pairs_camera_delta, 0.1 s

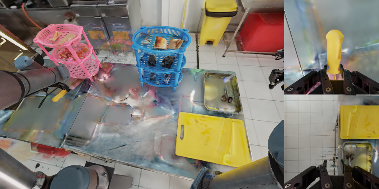R 610 -36 595, 10 54 83, -97 -13 21, 44. L -536 -38 928, 17 39 91, -92 -26 28, 42. Camera 752, -11 -54 -83

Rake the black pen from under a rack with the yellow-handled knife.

R: position x=+0 y=+0 z=+0 rotation rx=-0.1 ry=+0.0 rz=+0.0 | L: position x=-77 y=+80 z=-72 rotation rx=-10.5 ry=-3.7 rz=+3.2 grip=-40
